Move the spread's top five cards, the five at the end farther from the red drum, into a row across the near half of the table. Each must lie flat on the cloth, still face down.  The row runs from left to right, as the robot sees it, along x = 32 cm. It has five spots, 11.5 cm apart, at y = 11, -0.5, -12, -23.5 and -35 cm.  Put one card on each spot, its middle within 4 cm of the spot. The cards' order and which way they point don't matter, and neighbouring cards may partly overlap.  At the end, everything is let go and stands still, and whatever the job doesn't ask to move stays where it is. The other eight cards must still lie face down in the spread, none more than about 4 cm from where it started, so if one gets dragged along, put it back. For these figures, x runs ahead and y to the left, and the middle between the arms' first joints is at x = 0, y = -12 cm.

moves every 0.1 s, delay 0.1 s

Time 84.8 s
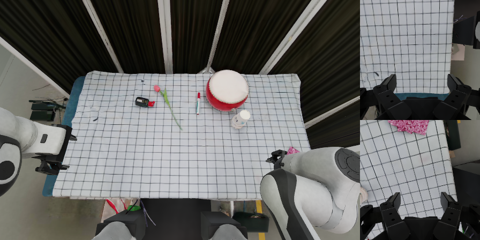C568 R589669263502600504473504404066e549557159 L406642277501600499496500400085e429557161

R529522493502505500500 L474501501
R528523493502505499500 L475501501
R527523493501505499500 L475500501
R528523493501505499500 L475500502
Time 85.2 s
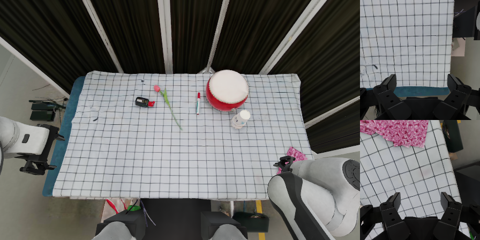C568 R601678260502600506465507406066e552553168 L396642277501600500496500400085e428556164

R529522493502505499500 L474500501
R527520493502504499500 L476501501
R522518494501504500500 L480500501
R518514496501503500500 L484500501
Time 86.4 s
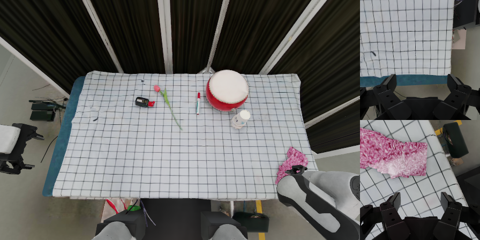C568 R619693254505599509454510412066e563550188 L379642278501600500496500400085e426554170

R505505500501501500500 L495501500
R502503500 L496501501
hold
hold
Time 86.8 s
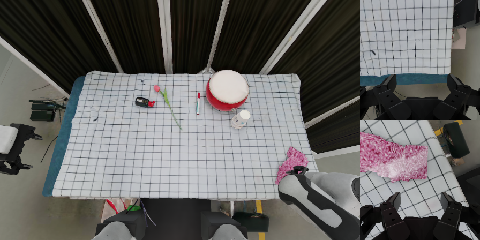C568 R621694254505599510453511412066e564550190 L378642278501600499496500400085e426554171

hold
hold
hold
hold
hold
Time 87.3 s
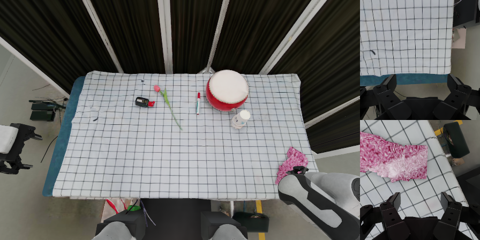C568 R621694254505599510453511412066e565550191 L378642278501600499496499400085e426554171

hold
R508513499
R515525498501501499500
R520532497
R512520500
R509511502501500499500
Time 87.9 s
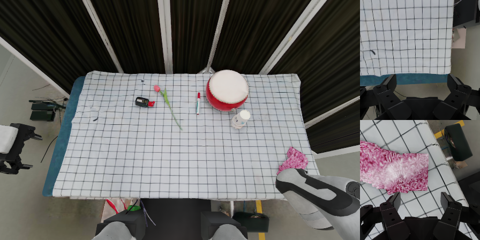C568 R626704253506599510452512413066e570552204 L378642278501600499496499400085e426554171

R511509500
R512513497501501499500
R510512500
R507507502
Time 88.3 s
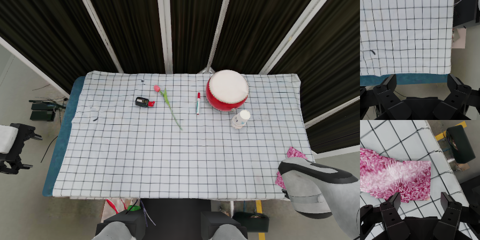C568 R630708252508599511452513413066e572555214 L378642278501600499496499400085e426554171

R506505500
R505505500
R506505501
R506505500
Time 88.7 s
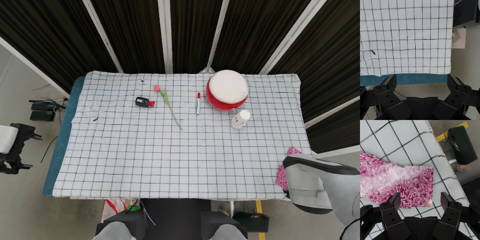C568 R632710252508599511452514414066e574557218 L378642278501600499496499400085e426554171

R506504501
R503503501
R501501501
hold
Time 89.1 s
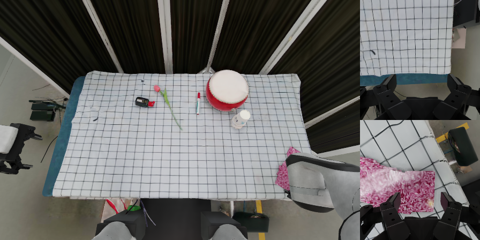C568 R634711251508599511452514414066e575558220 L378642278501600499496499400085e426554171

hold
R500503502501501500500
R500506502
R501507502
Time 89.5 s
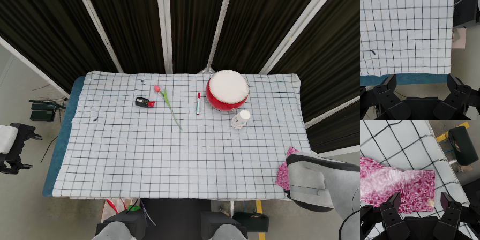C568 R634712252508599512451514414066e576558220 L378642278501600499496499400085e426554171

R501507502
R501506503502500500500
R501505502
R502505501
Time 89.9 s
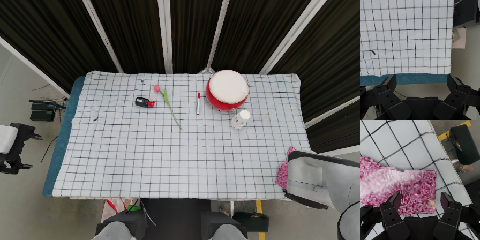C568 R634714252508599513451515414066e578560223 L378642278501600499496499400085e426554171

R501504502
R500504502
R501504501
R501503501
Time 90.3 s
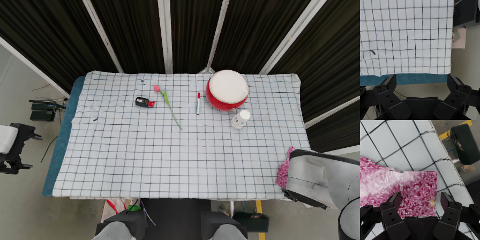C568 R634716252508599514451516414066e580561224 L378642278501600499496499400085e426554171

R501502501
R501502501
R501502501
R500503501
